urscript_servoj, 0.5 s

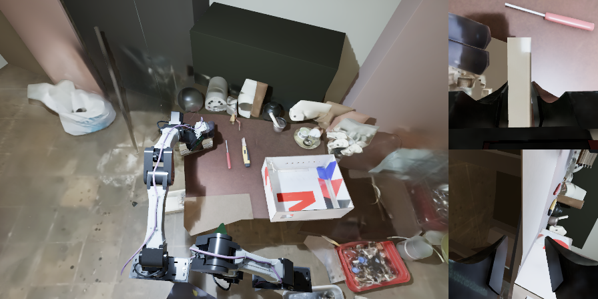R joints 86 143 25 66 58 -46, 174 6 18, 87 27 -42, 39 17 91, 51. L joints 2 154 124 -37 46 58, 571 143 74, 31 -71 -63, -91 -41 1, 27. Camera -98 7 1093, 54 1 -84, 7 -100 3
servoj([1.4980, 2.4918, 0.4346, 1.1585, 1.0095, -0.8036]) # right
rq_move(106) # right
servoj([0.0411, 2.6885, 2.1665, -0.6403, 0.8096, 1.0080]) # left
rq_move(174) # left

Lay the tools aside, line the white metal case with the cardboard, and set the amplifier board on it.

servoj([1.5028, 2.4598, 0.4284, 1.2007, 1.0261, -0.7745]) # right
rq_move(103) # right
rq_move(255) # left
